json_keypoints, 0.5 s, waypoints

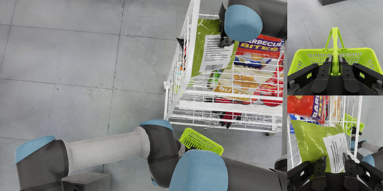R 557 -210 1085, -16 -1 -99, -99 -4 16, 33. L 186 -284 340, -33 -66 -67, -90 44 1, 12. Camera 164 -11 1911, 22 2 -97, 10 -99 0
{"right": {"points": [575.8, -209.2, 1203.8, 583.1, -209.3, 1081.1, 530.8, -211.2, 1089.4]}, "left": {"points": [225.2, -204.1, 421.0, 171.2, -276.7, 340.6, 199.8, -290.7, 340.4]}}

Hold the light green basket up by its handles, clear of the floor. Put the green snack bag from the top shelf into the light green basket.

{"right": {"points": [572.1, -210.1, 1203.4, 577.1, -209.9, 1080.6, 524.9, -211.8, 1089.9]}, "left": {"points": [225.7, -205.7, 425.1, 174.7, -279.2, 344.6, 192.3, -288.6, 344.4]}}
